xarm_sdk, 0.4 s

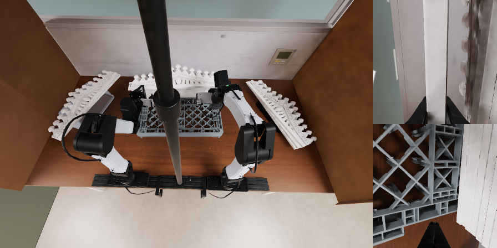R 398 -159 190, 48 16 -86, 86 8 50, 0. L 441 217 226, 100 -8 3, 3 -2 -100, 12. Camera -145 -47 863, 50 2 -86, 5 -100 0
right.set_servo_cartesian([397.7, -159.1, 189.6, 150.0, -5.6, 98.8])
right.set_gripper_position(0)
left.set_servo_cartesian([441.0, 217.3, 226.2, -88.2, -0.8, -94.5])
left.set_gripper_position(112)

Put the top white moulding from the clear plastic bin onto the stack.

left.set_servo_cartesian([443.9, 218.5, 192.0, -91.3, -0.5, -94.0])
left.set_gripper_position(0)
